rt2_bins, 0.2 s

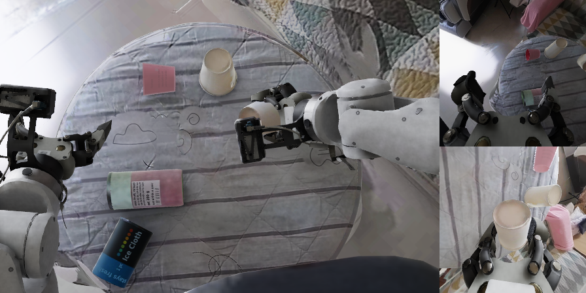R 466 -82 97, 31 49 -81, 91 9 41, 68. L 454 236 224, 79 -14 -59, -18 -98 -2, 121. Camera 192 28 1028, 24 -2 -97, -10 -99 0

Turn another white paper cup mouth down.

0 130 131 129 154 136 116 159 128 128 128 128 128 128 0
